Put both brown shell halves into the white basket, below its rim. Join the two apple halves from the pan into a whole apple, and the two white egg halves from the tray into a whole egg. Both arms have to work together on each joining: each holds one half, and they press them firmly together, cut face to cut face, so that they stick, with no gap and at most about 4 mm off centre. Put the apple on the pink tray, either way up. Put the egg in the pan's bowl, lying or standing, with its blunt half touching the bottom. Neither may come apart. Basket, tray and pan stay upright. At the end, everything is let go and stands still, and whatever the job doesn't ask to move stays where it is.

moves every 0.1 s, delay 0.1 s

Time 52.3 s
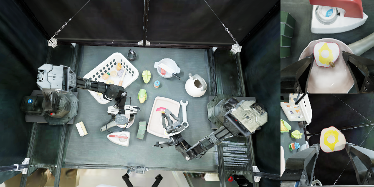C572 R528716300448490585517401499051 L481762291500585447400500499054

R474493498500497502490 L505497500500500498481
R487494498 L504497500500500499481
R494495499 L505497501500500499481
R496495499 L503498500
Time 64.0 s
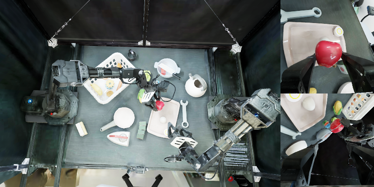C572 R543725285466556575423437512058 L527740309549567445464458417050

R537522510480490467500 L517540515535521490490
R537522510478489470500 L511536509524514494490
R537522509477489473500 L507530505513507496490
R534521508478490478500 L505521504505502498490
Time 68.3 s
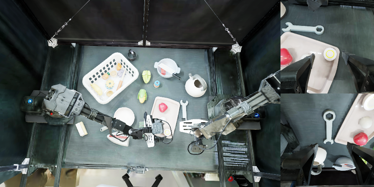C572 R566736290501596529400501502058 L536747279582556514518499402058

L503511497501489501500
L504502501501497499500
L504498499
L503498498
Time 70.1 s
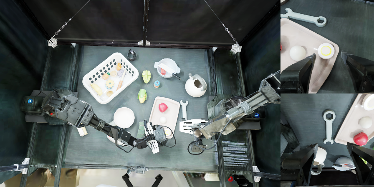C572 R566736290501596529400501502058 L539756277579557525531498405054

L504509505
L503505504
L502502504
L502500504
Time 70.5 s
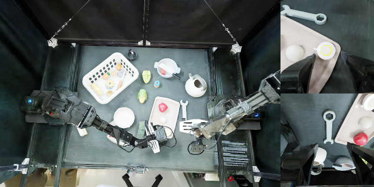C572 R566736290501596529400501502058 L540760277578557525531499405054

L501500504
L500501504
L500501504
L500500502
hold
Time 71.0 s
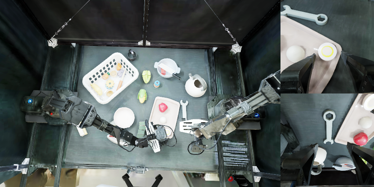C572 R566736290501596529400501502058 L540760278578557525532498405054

hold
hold
hold
L500500500499500500467
L500500499499500500467
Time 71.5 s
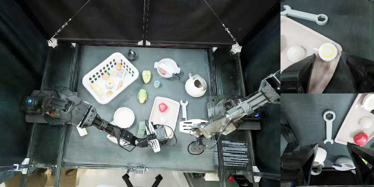C572 R566736290501596529400501502058 L540760278578557525532498405047

L500500500500500500480
L500500501500500500483
L500500500500500500483
L500500501500500500483
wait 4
L499499500
L499498500
L499490500
L499481499
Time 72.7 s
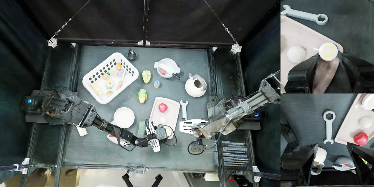C572 R566736290501596529400501502058 L540760278578557525531498405038

L497469502500503501490
L495461504501507501490
L485469514502520503490
L476481523503531505490
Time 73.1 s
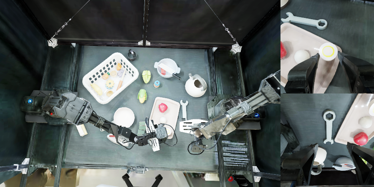C572 R566736290501596529400501502058 L539752279578559520524501403038

R489502501500496501500 L471489529502537505490
R478505501499492502500 L468492531501538504490
R455509502498484504500 L465494528500538502490
R435511502497477506500 L464494526499538500490
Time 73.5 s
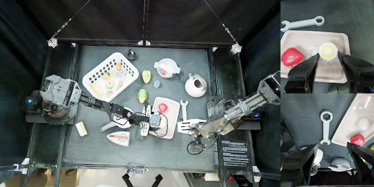C572 R562737290499596529400501494058 L529749290576563488481505402038

R434523502499472504500 L466494525495535499490
R442533502502469501500 L466495525494534498490
R463530500502476499500 L474496516495525498490
R481522499502484498500 L482497508496516498490
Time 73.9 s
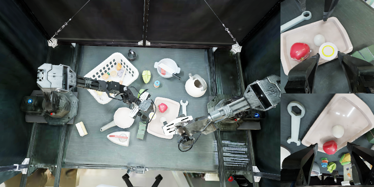C572 R543747292488596527408499460058 L518748300565562456442503418038

R491509499501493500500 L491499499498509499490
R494503499 L496501496498504500490
R496499499 L499500496
R498499499 L501501498
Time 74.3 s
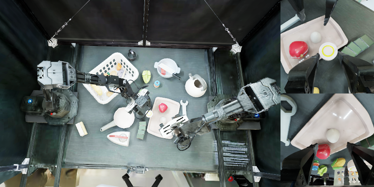C572 R540751292487595527412501452058 L515747302561561449434503425038

R498498500 L501502498
R498498500 L501501498
R498499499 L501501498
R498498500
R498499500
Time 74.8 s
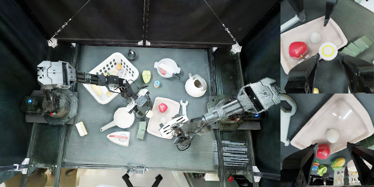C572 R540751292486595527413501451058 L515747301561560448434502425038

R498499500
R498499500
R499499500
hold
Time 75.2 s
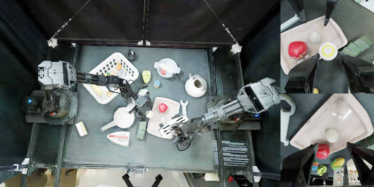C572 R540751291486595526413501451058 L515747301561560448434501425038

hold
R499505502500500500493
R497511504500500500493
R497519507
R498523508
R500525508
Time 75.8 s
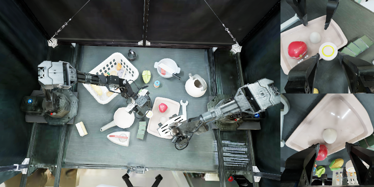C572 R537753292485595526413499451052 L515747301560560448434501425038

R502525508
R503522507
R504518506
R505513504
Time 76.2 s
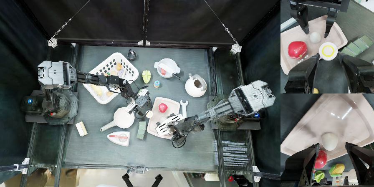C572 R536761294484595526413499451052 L515747301560560448434501425038

R506510503
R506507503
R506506503
R506505502
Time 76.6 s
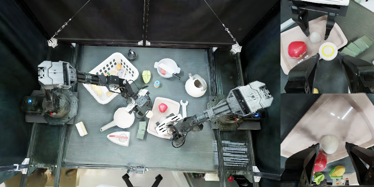C572 R535762295484595526413499451052 L515747301560560448434501425038

R507505502
R506504502
R506504502
R505503501
R504502501
R502501500
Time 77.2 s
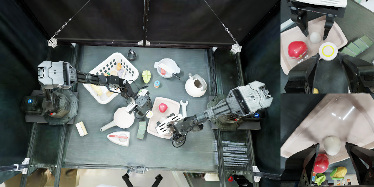C572 R537763295485595526413500451052 L515747301560560448434501425038

hold
hold
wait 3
R499500499500500500466
R499500500500500500466
